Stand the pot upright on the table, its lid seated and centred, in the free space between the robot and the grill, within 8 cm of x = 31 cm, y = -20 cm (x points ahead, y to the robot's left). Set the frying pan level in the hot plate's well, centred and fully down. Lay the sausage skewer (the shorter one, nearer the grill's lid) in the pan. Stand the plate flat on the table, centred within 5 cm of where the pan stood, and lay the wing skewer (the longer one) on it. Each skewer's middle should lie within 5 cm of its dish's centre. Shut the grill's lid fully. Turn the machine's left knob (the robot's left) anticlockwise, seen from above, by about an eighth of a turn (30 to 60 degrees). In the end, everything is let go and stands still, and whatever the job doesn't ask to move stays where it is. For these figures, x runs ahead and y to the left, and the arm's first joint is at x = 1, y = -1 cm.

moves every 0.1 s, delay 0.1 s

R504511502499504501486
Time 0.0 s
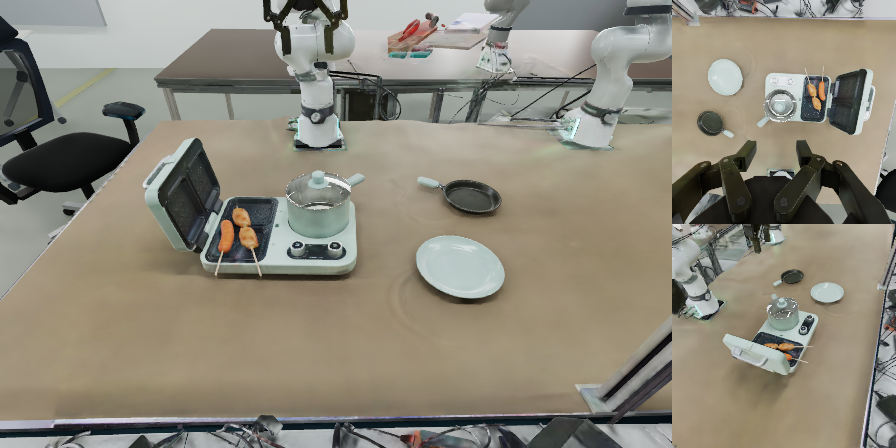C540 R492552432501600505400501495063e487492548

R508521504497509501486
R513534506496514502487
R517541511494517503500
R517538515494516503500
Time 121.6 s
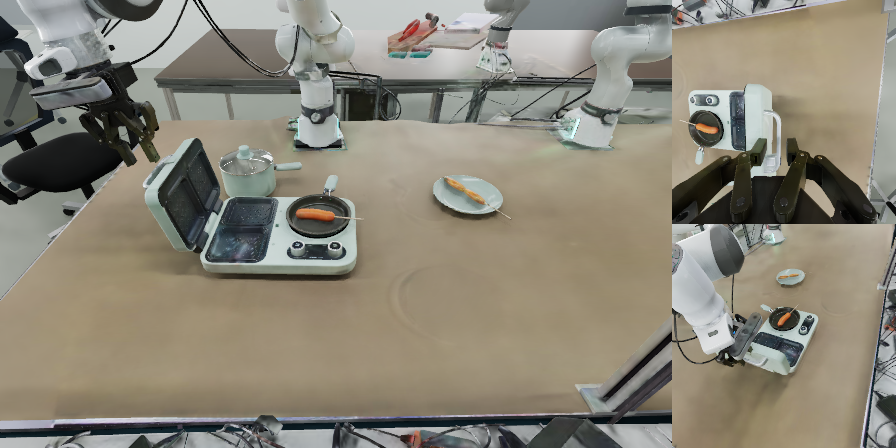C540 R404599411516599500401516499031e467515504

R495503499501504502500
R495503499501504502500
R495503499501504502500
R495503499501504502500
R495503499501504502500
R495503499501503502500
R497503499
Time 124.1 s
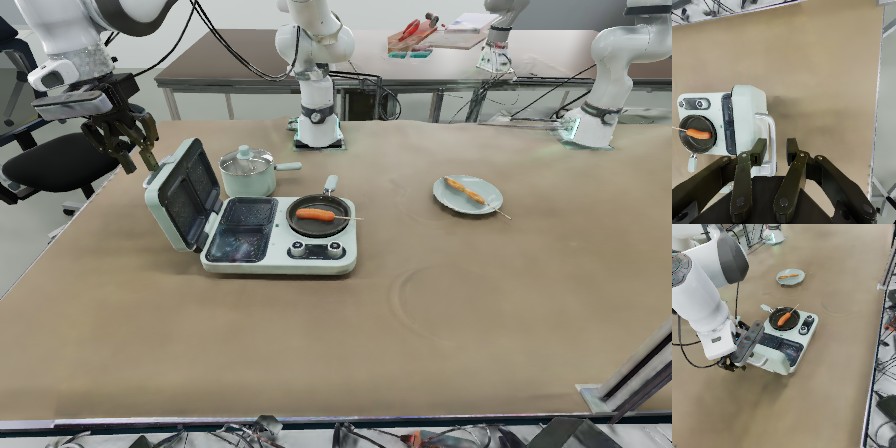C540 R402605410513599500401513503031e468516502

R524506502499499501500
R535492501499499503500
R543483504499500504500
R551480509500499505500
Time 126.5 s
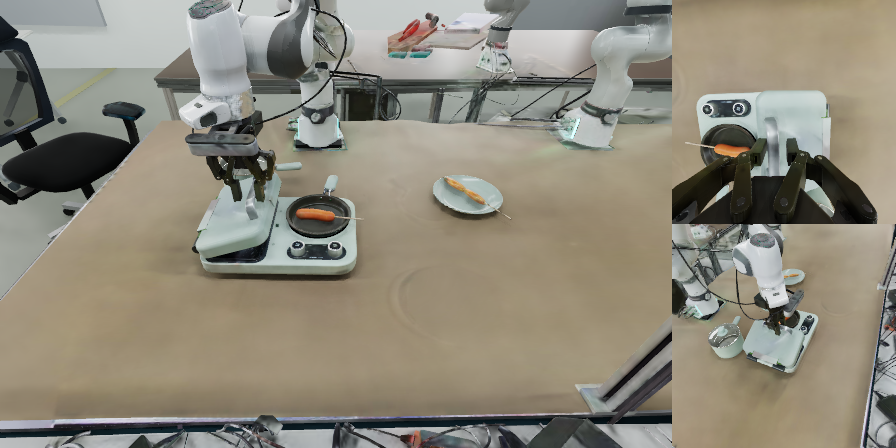C540 R458621407502600500400502504031e490504513

R514518509
R511517507
R509513506
R509513505
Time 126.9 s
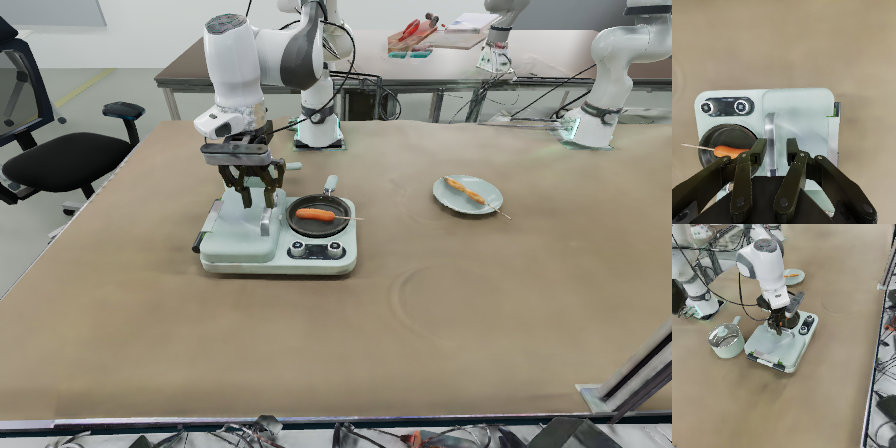C540 R462625408501600500400501503031e491504513

R509512504
R510512503
R509510503
R509510503
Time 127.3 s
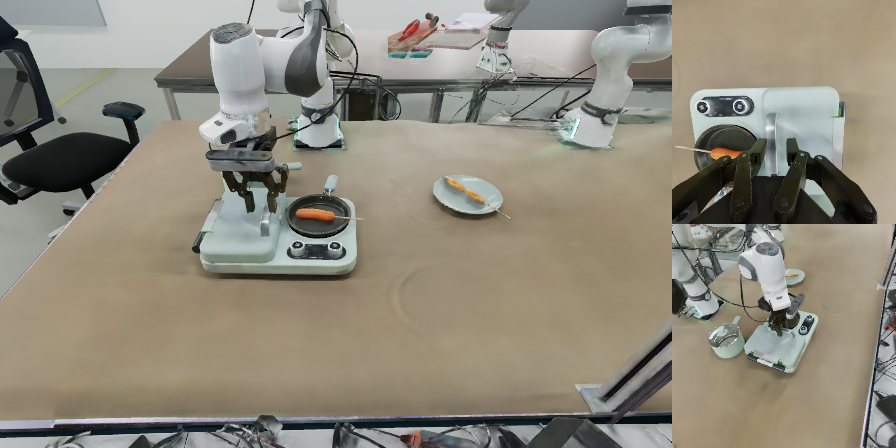C540 R463629409500600500400500503031e492505512

R510511503
R511513503
R512515503
R511515504
R511515504
R511515504
R511515504
R511515504
R511515504
R511515504
R511515504
R511515504
R511515504
R511515504
R511515504
R511515504
R511501504
R511487504
R515478502500499500522
R517469501500500500522
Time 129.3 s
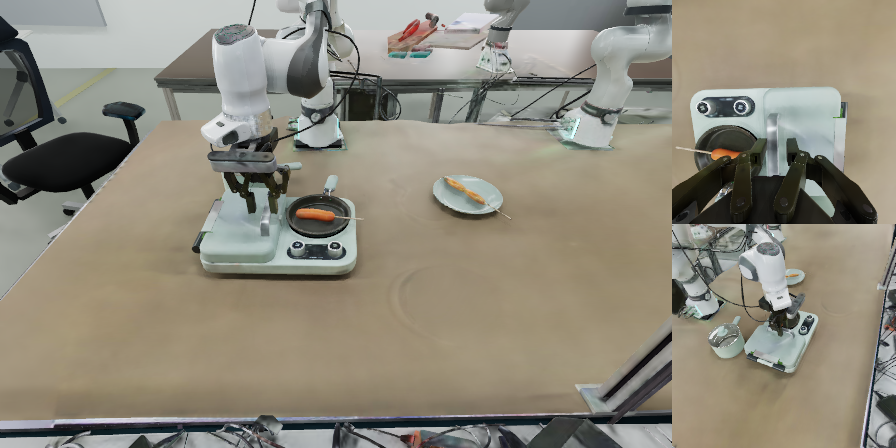C540 R464629408500600500400500503032e492505512

R527472498501502500521
R536479496502504500511
R543489493502505501500
R547497490502505501500
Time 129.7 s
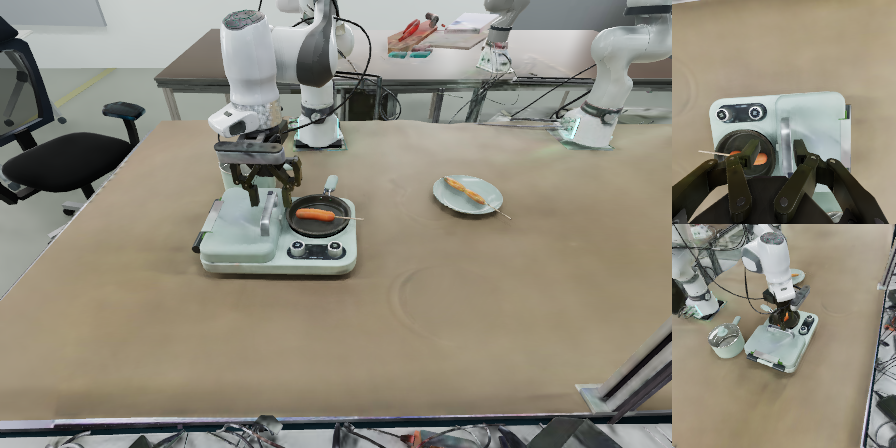C540 R471623405501600498400502508053e494504513

R547502488503506502500
R535504490503504502500
R533505488503504502500
R534506486503505501500
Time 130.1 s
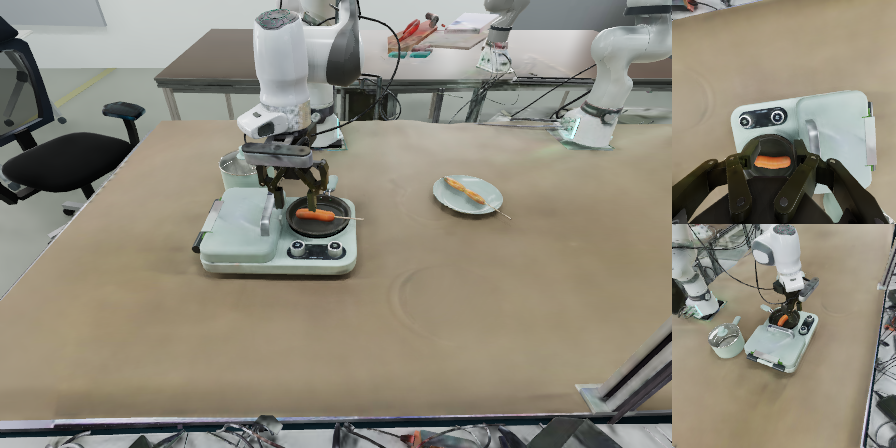C540 R485623401501600498401502516053e498506512

R539506484503506501500
R534505487503505501500
R537509486502505500500
R539513486502506500500
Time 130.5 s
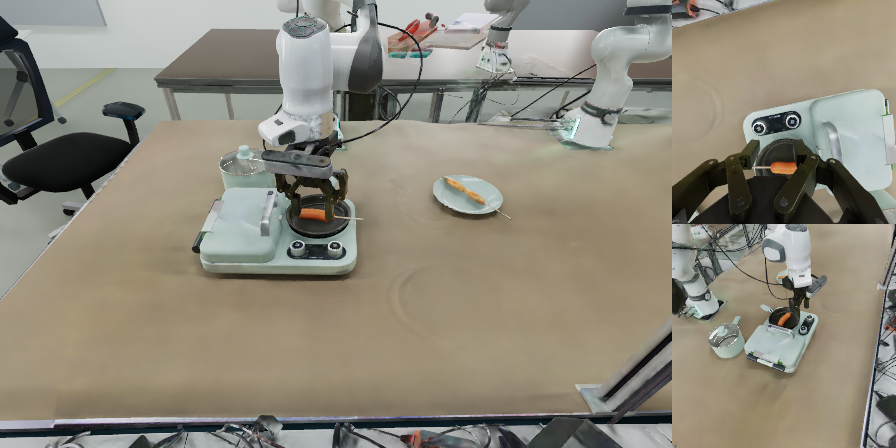C540 R494625396500600498403500522053e502509508

R531511489502505499500
R525520492502503499500
R518525494
R513525496
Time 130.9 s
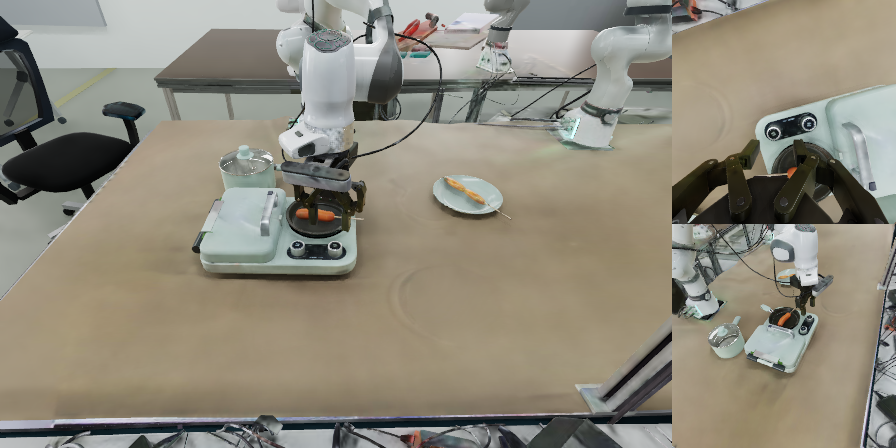C540 R502629393500600499404500528053e505513505

R510525496
R508522496
R507519497
R506515498
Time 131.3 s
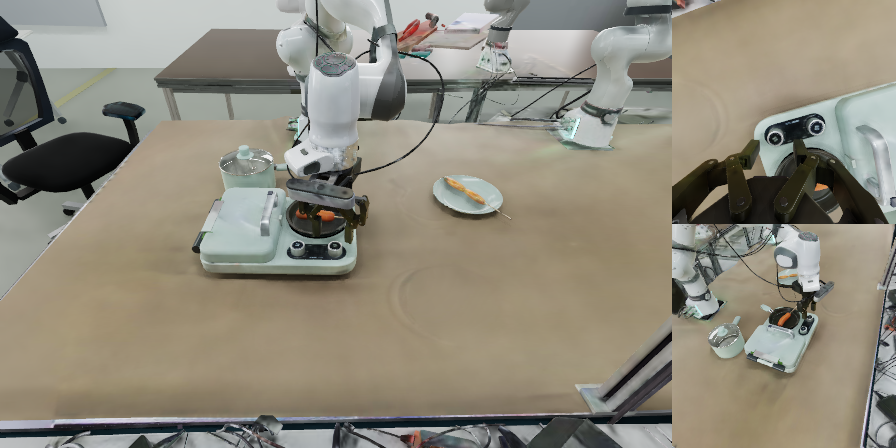C540 R504637392499600500404499528053e507516501

R506512498
R506510498
R506510499
R506510499
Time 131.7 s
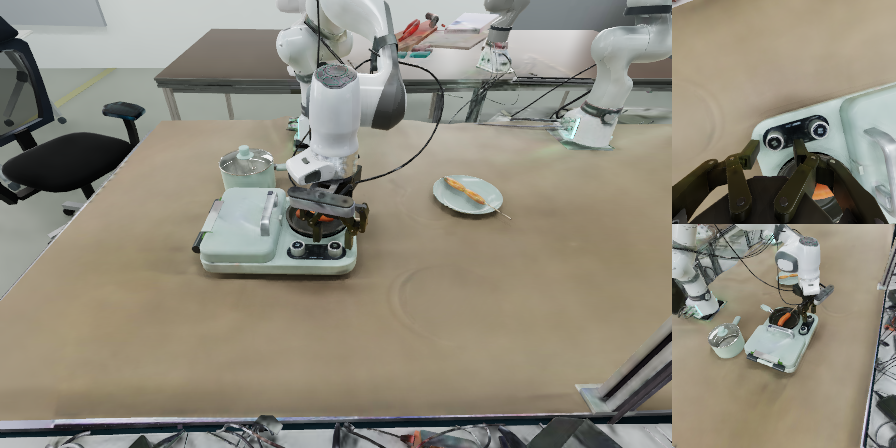C540 R504641392499600500404499529053e508518500

R506510499
R506508499
R506505499
R506502499
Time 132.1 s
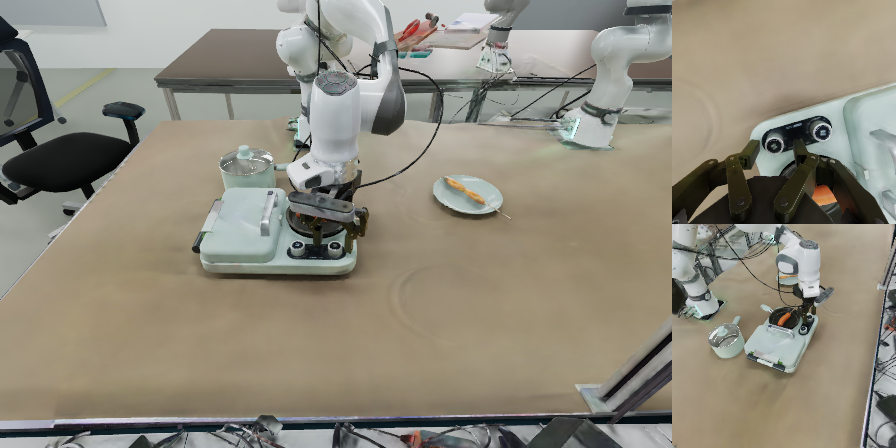C540 R504643392498600500404499529053e508519499

R506501499
R506500499
R505500499
R504500500
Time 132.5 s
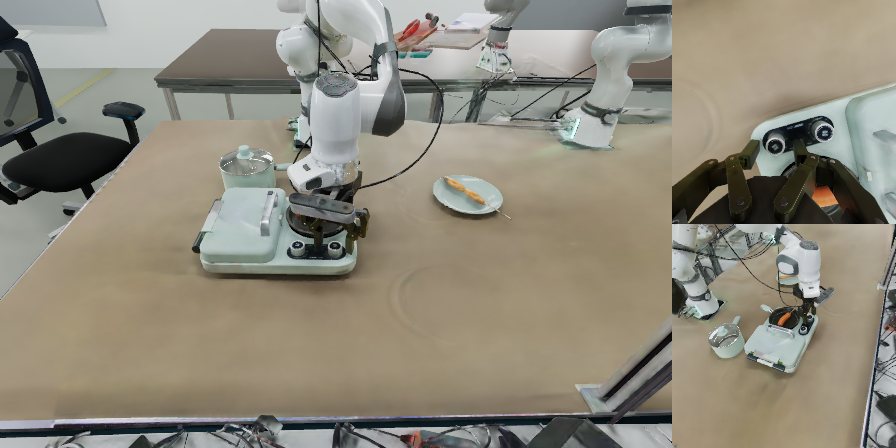C540 R504644392499600500404499529053e508519499

R504500500
R504500500
R504500500
R504500500
R503500500
hold
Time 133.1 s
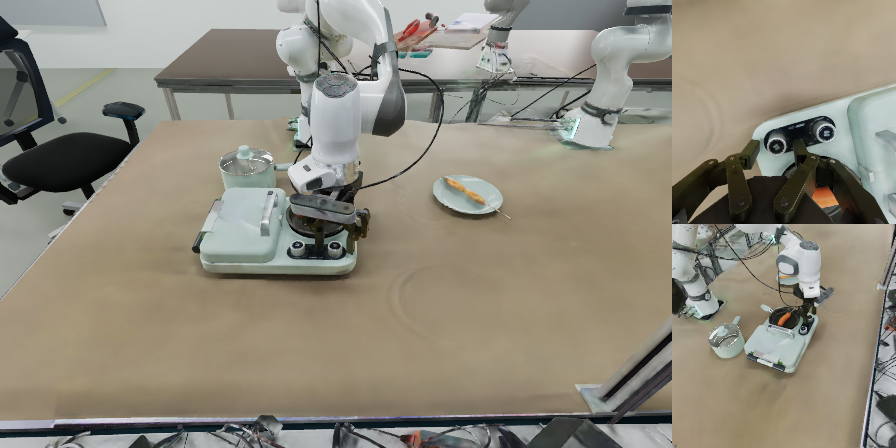C540 R505644392500600500404500529053e508519499

hold
hold
R500499500500500500460
R501499501500500500460
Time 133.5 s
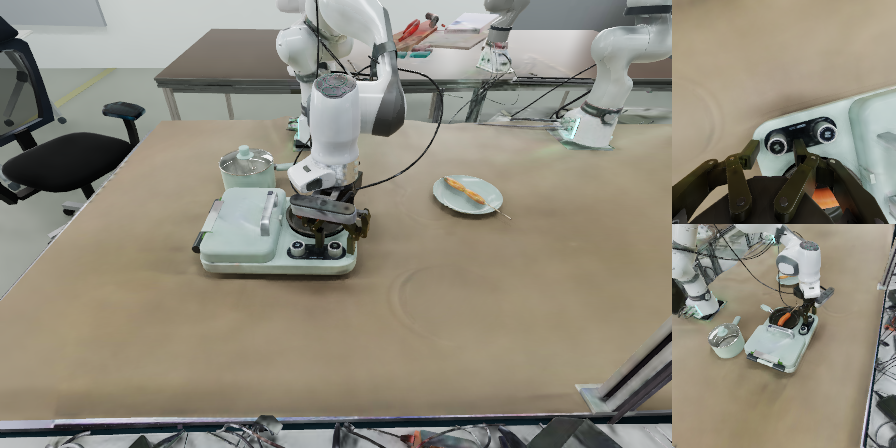C540 R505644392500600500404500528053e507519498

R501499501500500500460
R501499501500500500460
R502499501500500500468
R502499501500500500468
